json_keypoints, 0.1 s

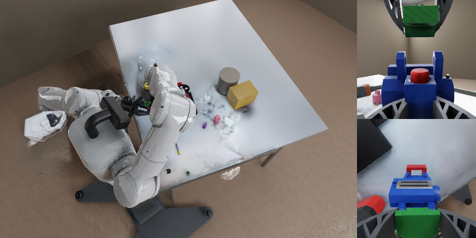R 285 145 223, -4 14 -99, -84 -54 -4, 38. L 264 186 135, 52 -85 12, -85 -53 -4, 25. Camera -6 -449 1199, 30 41 -86, 81 -59 0
{"right": {"points": [289.2, 128.4, 342.0, 309.0, 160.4, 224.4, 260.2, 129.5, 222.0]}, "left": {"points": [201.8, 287.9, 120.3, 244.7, 174.4, 134.4, 283.1, 198.1, 136.3]}}

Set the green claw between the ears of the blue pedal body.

{"right": {"points": [289.9, 128.2, 340.9, 293.7, 151.5, 222.8, 276.7, 140.7, 221.9]}, "left": {"points": [201.6, 287.7, 120.2, 255.2, 180.9, 134.9, 272.2, 191.4, 135.7]}}
